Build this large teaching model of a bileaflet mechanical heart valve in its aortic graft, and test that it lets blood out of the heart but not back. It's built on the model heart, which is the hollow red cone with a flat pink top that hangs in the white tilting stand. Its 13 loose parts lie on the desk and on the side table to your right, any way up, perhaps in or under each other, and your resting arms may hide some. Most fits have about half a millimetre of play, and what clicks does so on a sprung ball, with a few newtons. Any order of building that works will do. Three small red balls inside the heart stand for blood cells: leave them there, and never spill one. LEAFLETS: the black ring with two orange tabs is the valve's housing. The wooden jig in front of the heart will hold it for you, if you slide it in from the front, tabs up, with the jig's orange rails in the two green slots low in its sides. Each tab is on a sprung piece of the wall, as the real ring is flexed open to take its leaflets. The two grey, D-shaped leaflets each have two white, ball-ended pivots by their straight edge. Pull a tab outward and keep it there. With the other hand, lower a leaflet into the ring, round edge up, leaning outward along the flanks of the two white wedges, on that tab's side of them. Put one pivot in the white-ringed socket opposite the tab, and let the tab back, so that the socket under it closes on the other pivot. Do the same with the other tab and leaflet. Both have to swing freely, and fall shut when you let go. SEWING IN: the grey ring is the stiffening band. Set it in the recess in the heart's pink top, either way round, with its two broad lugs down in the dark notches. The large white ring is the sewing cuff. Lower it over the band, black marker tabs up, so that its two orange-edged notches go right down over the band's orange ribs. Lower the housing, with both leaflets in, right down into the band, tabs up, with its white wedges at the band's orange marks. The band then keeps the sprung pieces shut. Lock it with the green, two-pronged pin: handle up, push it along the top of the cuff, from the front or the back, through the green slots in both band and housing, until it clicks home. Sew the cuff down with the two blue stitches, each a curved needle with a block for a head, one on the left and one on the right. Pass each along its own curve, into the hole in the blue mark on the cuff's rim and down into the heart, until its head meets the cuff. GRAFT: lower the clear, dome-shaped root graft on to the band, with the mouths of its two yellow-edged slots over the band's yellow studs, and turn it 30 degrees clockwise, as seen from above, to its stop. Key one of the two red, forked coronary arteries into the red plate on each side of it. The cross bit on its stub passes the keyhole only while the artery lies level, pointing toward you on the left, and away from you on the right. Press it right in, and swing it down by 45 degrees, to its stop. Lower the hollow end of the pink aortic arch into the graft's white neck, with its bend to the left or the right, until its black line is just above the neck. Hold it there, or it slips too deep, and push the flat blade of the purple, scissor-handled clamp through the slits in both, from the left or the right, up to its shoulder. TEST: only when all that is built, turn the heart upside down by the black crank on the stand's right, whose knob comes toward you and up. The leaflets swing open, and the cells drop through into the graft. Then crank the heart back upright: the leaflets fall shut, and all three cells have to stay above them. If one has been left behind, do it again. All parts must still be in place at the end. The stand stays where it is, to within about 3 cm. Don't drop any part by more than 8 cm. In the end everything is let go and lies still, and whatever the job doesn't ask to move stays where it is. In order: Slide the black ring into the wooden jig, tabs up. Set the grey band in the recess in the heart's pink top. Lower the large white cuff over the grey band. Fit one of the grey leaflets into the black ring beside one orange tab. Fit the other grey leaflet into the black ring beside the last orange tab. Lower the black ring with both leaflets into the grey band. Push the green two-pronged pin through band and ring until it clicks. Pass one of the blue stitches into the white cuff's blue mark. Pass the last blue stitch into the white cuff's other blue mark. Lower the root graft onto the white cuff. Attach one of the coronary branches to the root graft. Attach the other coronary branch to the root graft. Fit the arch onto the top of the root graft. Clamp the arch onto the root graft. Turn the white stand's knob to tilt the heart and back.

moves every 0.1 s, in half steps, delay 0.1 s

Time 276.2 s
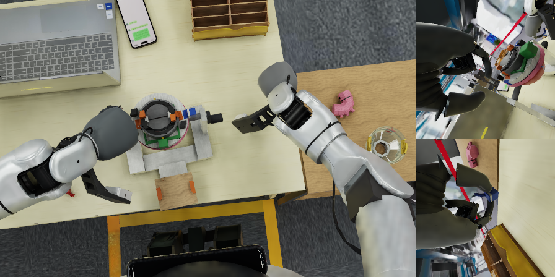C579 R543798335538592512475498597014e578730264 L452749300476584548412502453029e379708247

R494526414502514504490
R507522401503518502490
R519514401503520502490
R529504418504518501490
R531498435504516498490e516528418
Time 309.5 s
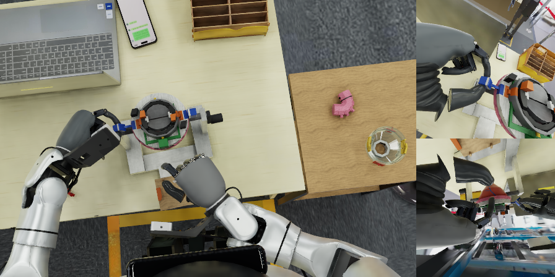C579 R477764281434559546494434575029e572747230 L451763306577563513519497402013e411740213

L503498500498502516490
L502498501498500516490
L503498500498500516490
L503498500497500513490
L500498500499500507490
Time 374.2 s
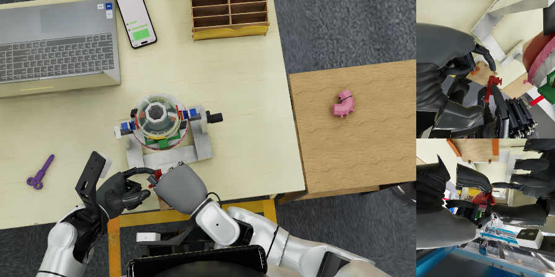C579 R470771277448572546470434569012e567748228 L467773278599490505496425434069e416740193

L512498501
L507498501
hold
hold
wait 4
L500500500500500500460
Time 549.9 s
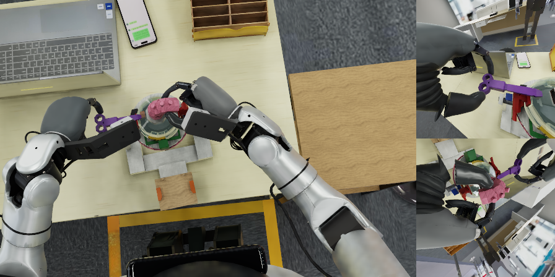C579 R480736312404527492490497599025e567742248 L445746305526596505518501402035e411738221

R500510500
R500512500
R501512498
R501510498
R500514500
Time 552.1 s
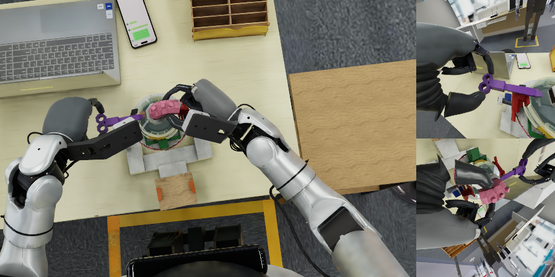C579 R481740312404527492490497599025e567742247 L445746305525597507519502402035e412739220

L508498499504498501490e544508486
L518498496
L510500497
hold
hold
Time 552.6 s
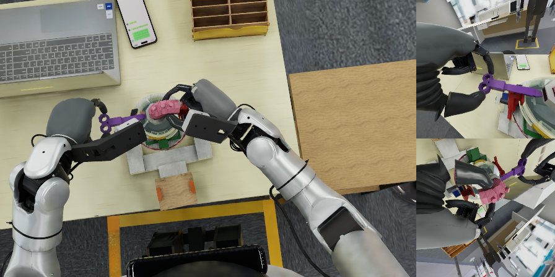C579 R481740312404527492490497599025e567742247 L447745305524597509520504402035e417740219

hold
L502500501502498501490
L503500500
L506500499
L504500501e521502496
Le524502496
L508500499
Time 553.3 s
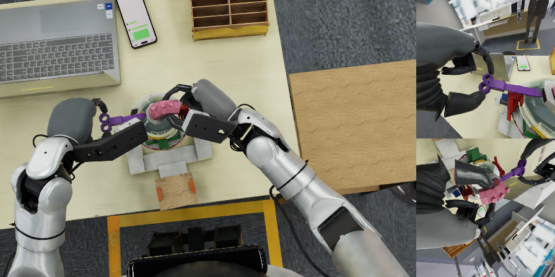C579 R481741312404527492490497599025e567742247 L448745305524597510520505402035e419740218

L507500501
L504500501
L504502501
L504502501
L503502502
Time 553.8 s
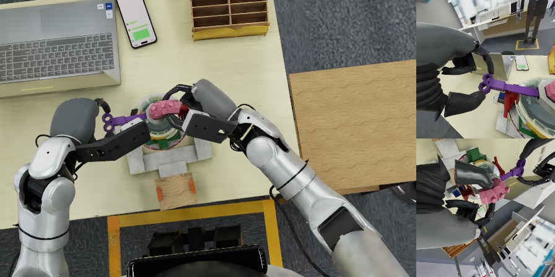C579 R481741312404527492490497599025e567742247 L449745305524596510520505402035e421740218

L503500502
L504500501e514500498
L504500501e515500497
L507500501
L506502502
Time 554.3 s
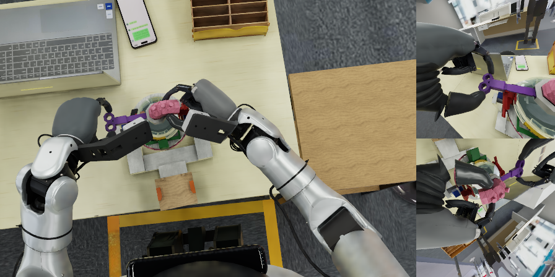C579 R481741312404527492490497599025e567742247 L450745305524597510521505402035e423740218

L506502502
L506500502
L506500502
L506500502
L506500502
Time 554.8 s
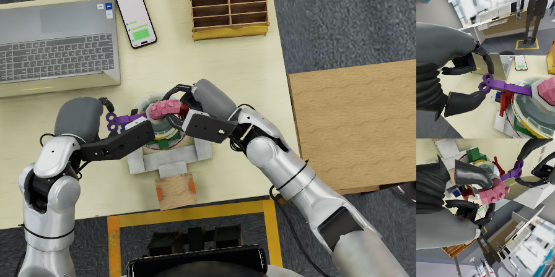C579 R481741312404527492490497599025e567742247 L451745306524597510521505402035e424740218

L506500502
L504500501
hold
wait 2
L502500501501500498514
hold
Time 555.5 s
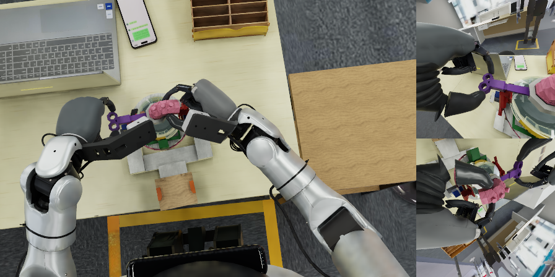C579 R481741312404527492490497599025e567742247 L451745306524597510521505402035e424740219

L500502500500500500496
L500502500500500500489
L500502500500500500495
hold
hold
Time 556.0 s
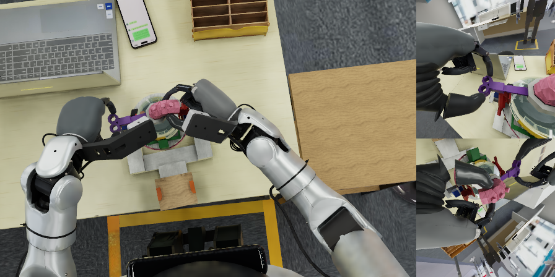C579 R481741312404527492490497599025e567742247 L452745306525596511521505402036e424740219

hold
L500500500500500500506
L499500502500500500506
L498500503500500500510
L499498504500500500509
L499498504500498500514
L499498502500498500512
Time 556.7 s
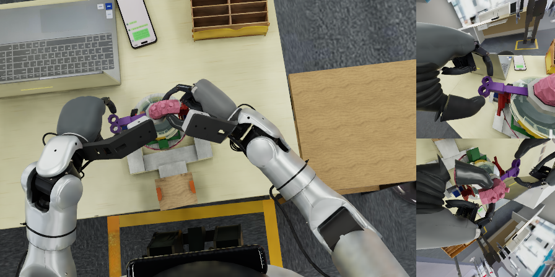C579 R481740312404527492490497599025e567742247 L452746306525596510521505402045e424740219

L499498502500500500506
hold
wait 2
L490496497500500500506
L478492496500500500506
L469488494
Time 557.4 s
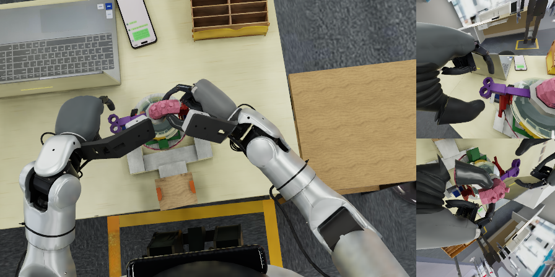C579 R481740312404527492490497599025e567742247 L450745306525596510521505402055e424740219

L468488493
L471490492
L472492493
L484496495
L494500498
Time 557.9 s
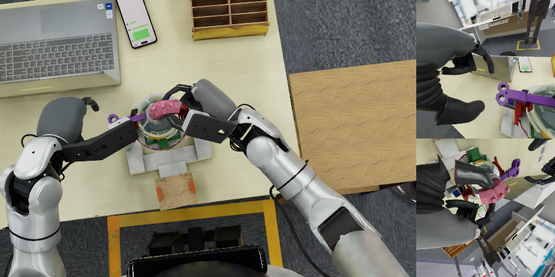C579 R481740312404527492490497599025e567742247 L443742305525596510521505402056e420740219

hold
hold
L504500498501502498500e495500496
L511498499505506494500e487500495
L520496500508510486500e472500493
L524498499509514479500e457500489
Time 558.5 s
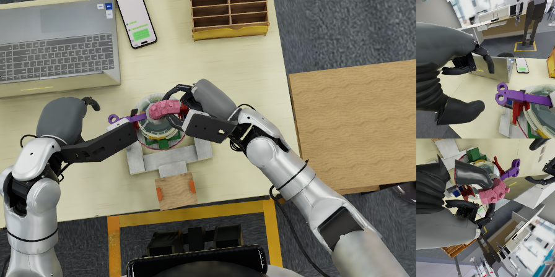C579 R481740312404527492490497599025e567742247 L446741305531594513517508402056e416740218

L521500496510516475500e446498488
L516500492509514469500e438494485
L507500491506510467500e432490483
L493502489503506464500e430486483
L479504491498500463500e428482482
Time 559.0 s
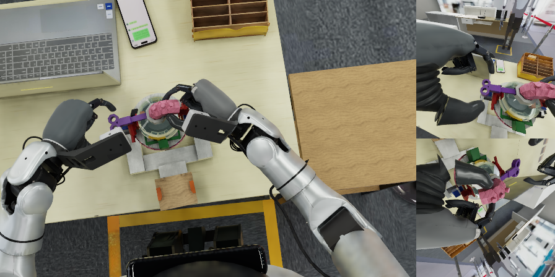C579 R481740312404527492490497599025e567742247 L452738303562577515509512401056e403738214

L467508494496494466500e431480481
L457510497495490471500e437478483
L450514499493488474500e444478484
L450514502493486479500e454480487
L458514502493488487500e465484490
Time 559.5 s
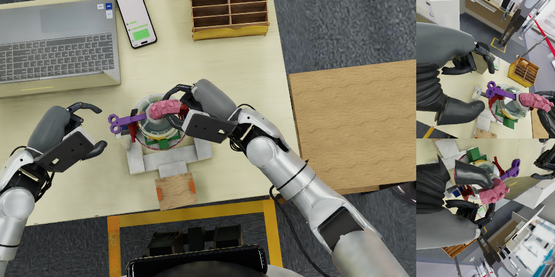C579 R481740312404527492490497599025e567742247 L444739303580558518518504402056e390734211

L473510502495494493500e479490494
L487506500e491496498
hold
hold
hold
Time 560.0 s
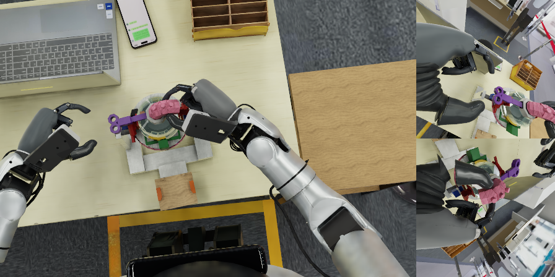C579 R481740312404527492490497599025e567742247 L439740303582554519523501403056e386732210

hold
L513510503
L525518507499498502500
L535520510
L537520511
L533516510500498500500
L527512508
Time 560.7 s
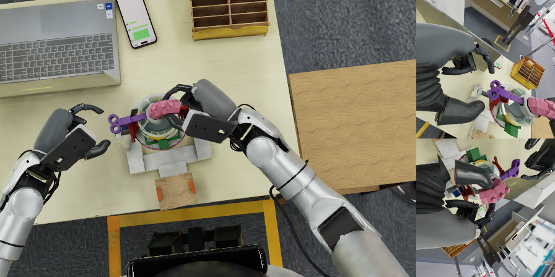C579 R481740312404527492490497599025e567742247 L445745304581556520524500403056e390734212

L519508508
L516506505
L513504505500500500495
L512504504500500500495
L508500503
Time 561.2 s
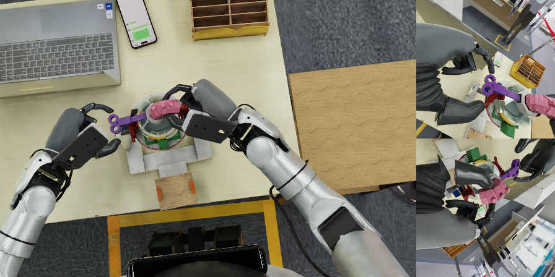C579 R481740312404527492490497599024e567742247 L450748305580556520524500403055e394735213

L505498504
hold
hold
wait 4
L500500500500500500460
L500500500500500500460
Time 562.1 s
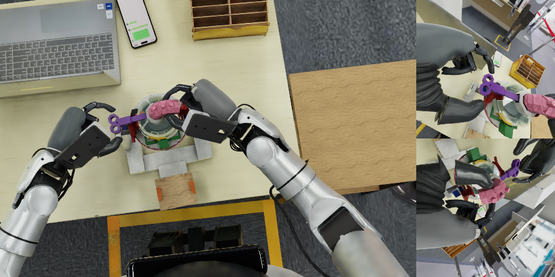C579 R481741312404527492490497599024e567742247 L450748306580556520524500403045e395736214

L500502500500500500467
L501502498500500500472
L500502497500500500472
L500500497500500500472
L500500500
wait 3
L501498498500498503490
L502496497499494504490
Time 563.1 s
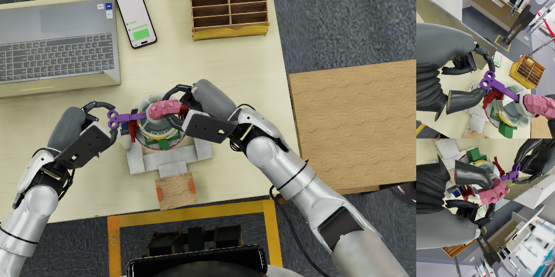C579 R480741312404527492490497599024e567742247 L450748306580556521525501403031e395736213

L504496495499492504490
L505496494501492506490
L504496495501492506490
L504496495498492506490
L505496497498494503490
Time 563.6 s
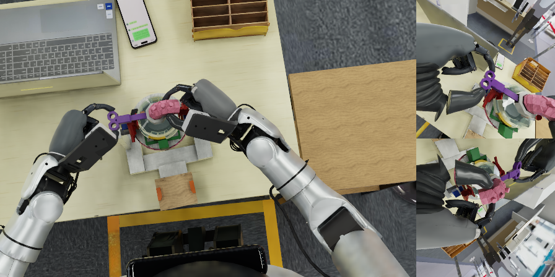C579 R481741312404527492490497599024e567742247 L451747305576560525531502405031e396736212

L507496498499496502490
L507498501
L507498501
L509498502
L509498502e517506498
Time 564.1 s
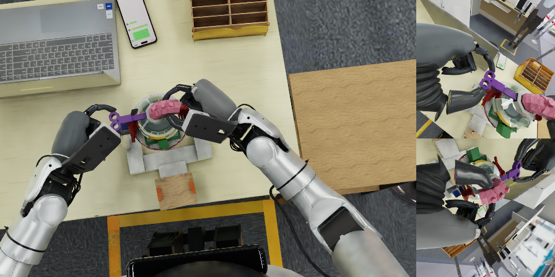C579 R481741312404527492490497599024e567742247 L452747304574562527533501406031e397737211

L509498502e518506496
L509500502
L506500502
hold
hold
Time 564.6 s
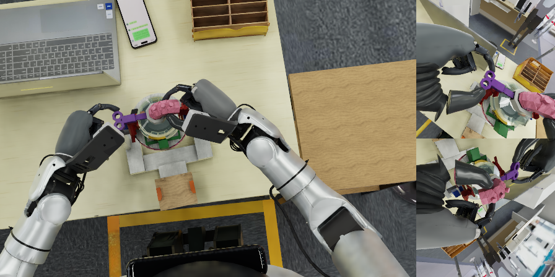C579 R481741312404527492490497599024e567742247 L454747305574561527533501406031e400738211

hold
L504498501502498501490
L507496501500498503490
L504498501
L504498501
L504498501
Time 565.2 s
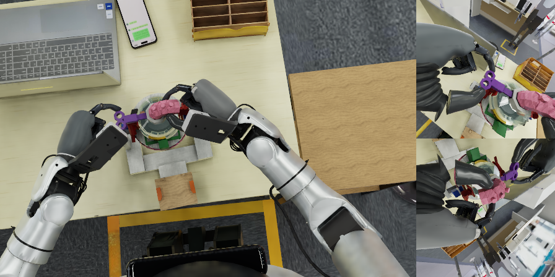C579 R481741312404527492490497599024e567742247 L455747305573562527534501406031e401738211

L504498501
L504498501e517506495
L506498502e519506495
L507500501
L504500501
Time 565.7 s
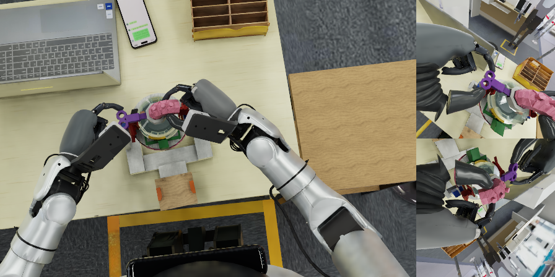C579 R481741312404527492490497599024e567742247 L456747305573563527534502406030e403739211

L503498500
L503498502
L504500501
Le514504495
Le511504496
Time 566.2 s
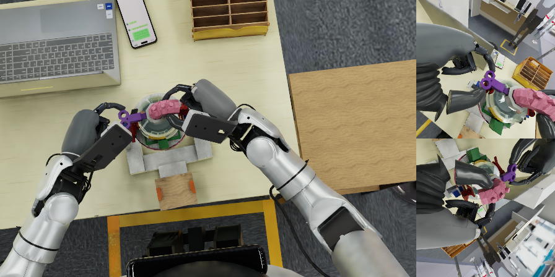C579 R481741312404527492490497599024e567742247 L457747305573563527533502406030e404739211

hold
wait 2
L502498501
L504498501
L506498502
L506498502
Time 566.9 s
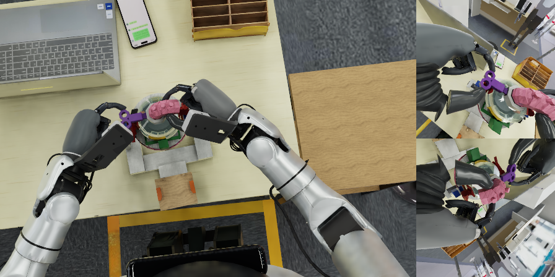C579 R481741312404527492490497599024e567742247 L457747305573562527534501406030e406739211

L506498502
L507498501e518504496
L509498502e521504496
L507500501
L506498502
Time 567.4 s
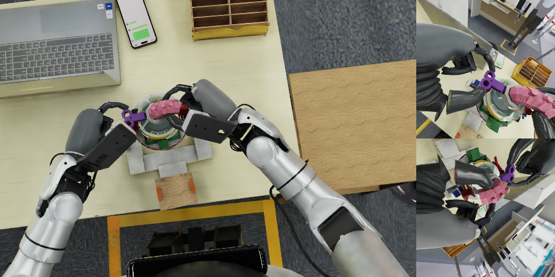C579 R481741312404527492490497599024e567742247 L459747306573562527534501406030e408740211

L504498501
L504498501
L506498502
L504498501e514502498
Le512502497
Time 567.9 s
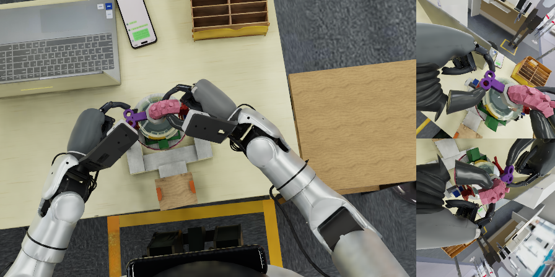C579 R481741312404527492490497599024e567742247 L459747306573562527534501406030e409740211

hold
hold
hold
R500500500502500501514
hold
hold
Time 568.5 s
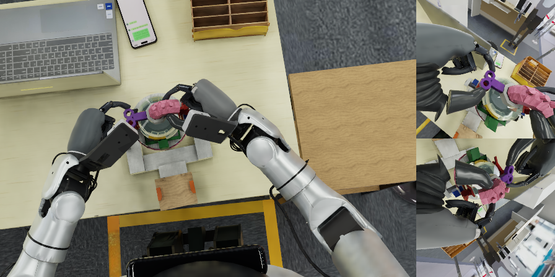C579 R481740312404527492490496599028e567742247 L460746306573562527534501406030e410740210

R498500499500500500493
R498500499500500500492
hold
hold
hold
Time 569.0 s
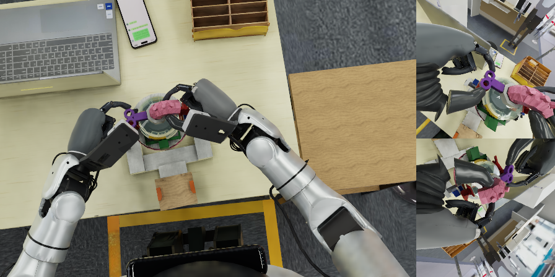C579 R481740312404526492491496600028e567742248 L460746306573562527534501406030e411740210

hold
R499502502500500500513
R499502507500500500513
R502494507500500500507
R505482504
R508474503
R511472506
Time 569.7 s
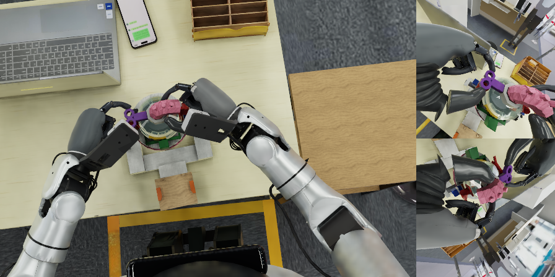C579 R480739312404527491490496599036e567742248 L460746306573562527534501406030e411740210

R513464505
R515458504
R515464504
R512474504
R506486505
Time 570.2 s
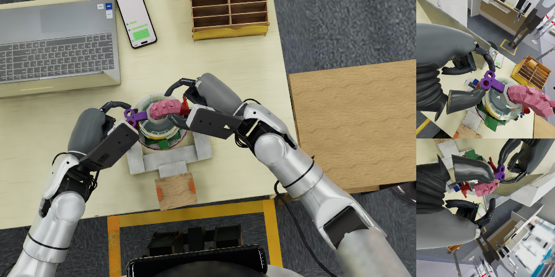C579 R483731312404527491490497599036e569742248 L460746306573562527534501406030e411740210

R503492505
R503496505
R502496504
R503496502
R503496502
R503498502
hold
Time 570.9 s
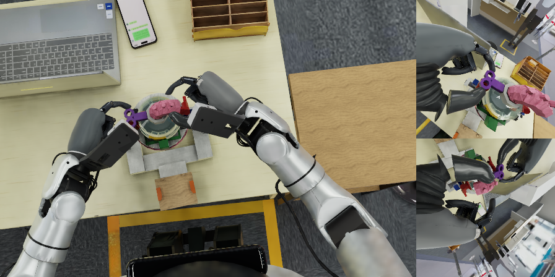C579 R483730312404527492490496599036e570742249 L460746306573562527534501406030e411740210

hold
hold
L500502500502500501514
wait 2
L501502498500500500492
L501502498500500500490
hold
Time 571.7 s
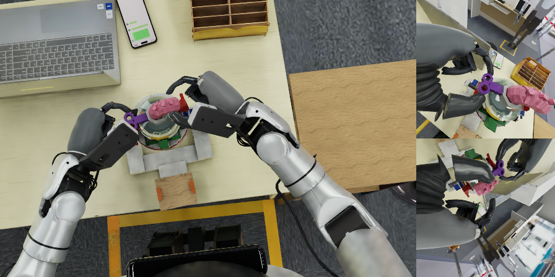C579 R484730313404527492491496599036e570742249 L460746306573562528534502406038e411740211

hold
hold
L497500510500500500514
L494500518500500500511
L487496513
L479490504
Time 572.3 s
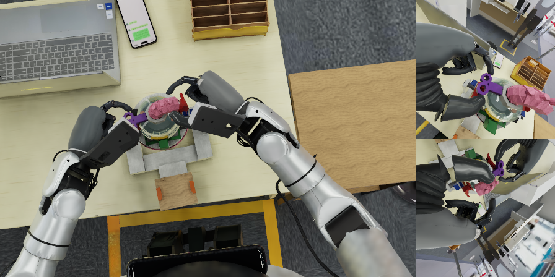C579 R484730313404527492491496599036e570742249 L459747307573562527533502406044e410740211

L474488497
L469488494
L463488492
L459488491e486500482
L463490492e492500484
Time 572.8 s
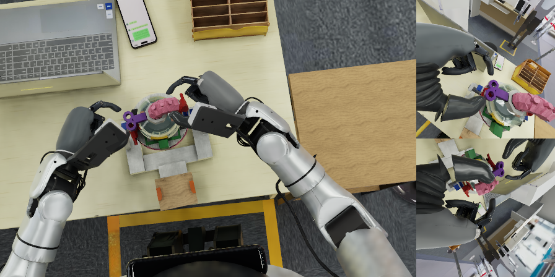C579 R484730313404527492491496599036e570742249 L453744306574562528534502406044e407740210

L476490491
L485494496
L490498500
L494498501
L493496502
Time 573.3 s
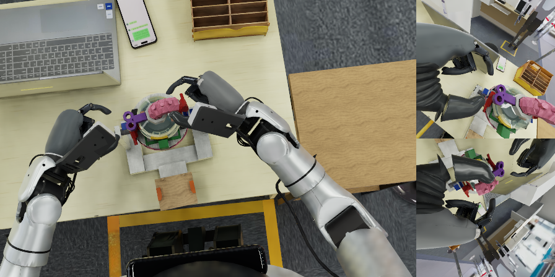C579 R484730313404526492491496599036e570742249 L450743304573562527533502406044e406740207

L493496502
L493498502
L496498502
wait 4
L509500507498504499520
L519500515498506499520
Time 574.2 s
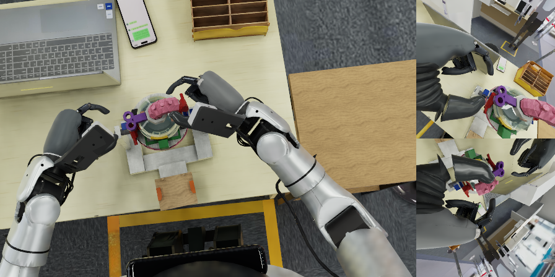C579 R484730313404526492491496599036e570742249 L449743305573562528534502406048e406740208

L525504517498506499510
L528506517498506499500
L524510511
L522512507
L521512506
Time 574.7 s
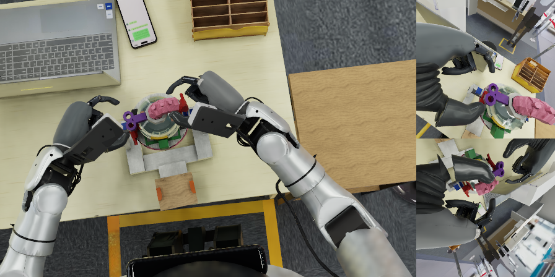C579 R484730313404526492491496599036e570742249 L454745308575562524530501405060e408740212

L519512505
L513506503
L507502501
hold
hold
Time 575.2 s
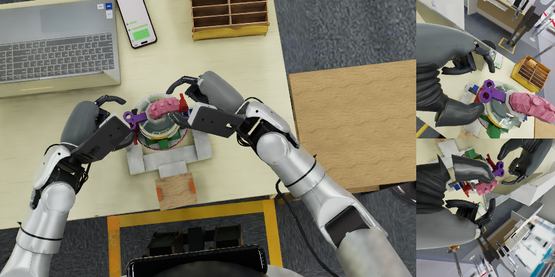C579 R484730313404526492491496599036e570742249 L457746309575562524530501405060e409740214

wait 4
L500502503500504500500
L501502506500508500500
L499502504500510500500
L496500505500510500500
L496500505500508500500
L496500505500506500500
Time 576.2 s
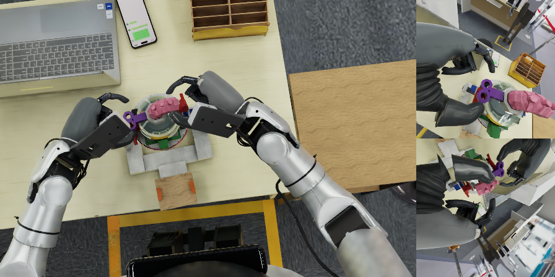C579 R484730313404526492491496599036e570742249 L457746310577561518523501403060e408739216

L496502505499506502500
L496502505499506502500
L496500505500506500500
L496500505500508500500
L496500505499508502500
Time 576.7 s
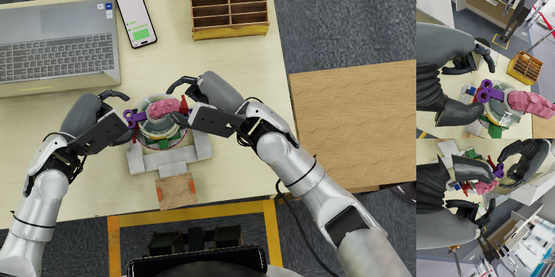C579 R484730313404526492491496599036e570742249 L457746311578561514517500401060e406738219

L496500505500506503500
L498500506502506501500
L496502505500508500500
L496502505500508500500
L496500505499506502500
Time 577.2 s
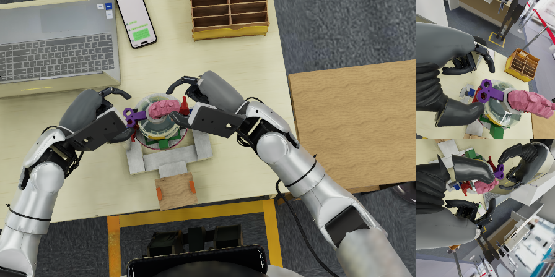C579 R484730313404526492491496599036e570742249 L458746312579561509510501401060e405737222

L496500505
L495500503
L496502502
L496502502
L496502502
L497500500
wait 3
L498500496500492500500
L499500492500484500500
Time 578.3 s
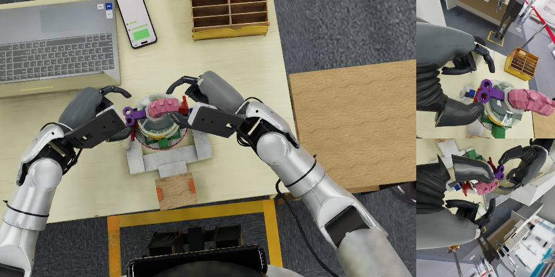C579 R484730313404526492491496599036e570742249 L457746312578562507509500400060e404737223

L495496486501486498500
L494490485500490497500
L479480488
L471474488
L472478491
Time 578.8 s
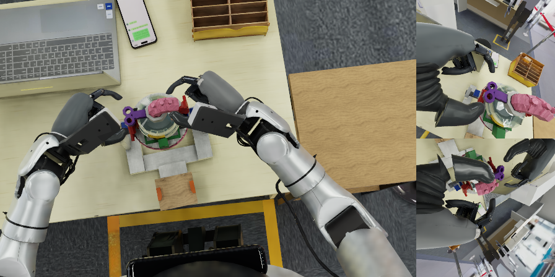C579 R484730313404526492491496599036e570742249 L452742310577561515519500402060e404738218

L479484491
L491492495
hold
hold
hold
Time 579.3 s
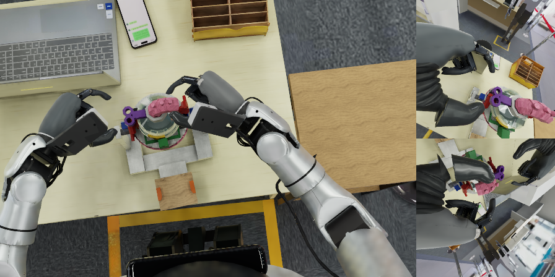C579 R484730313404526492491496599036e570741249 L449740309577562515519500402060e400737217

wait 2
R510498503501500493500 L495504493499504502500
R520498503502498484500 L486508489499506502500
R531504512508496471506 L468514483499508504500
R537512521511496460506 L454520477497510508500
R537542534513498454508 L439526467493514509500
R535570543514500450507 L427526460493518509500
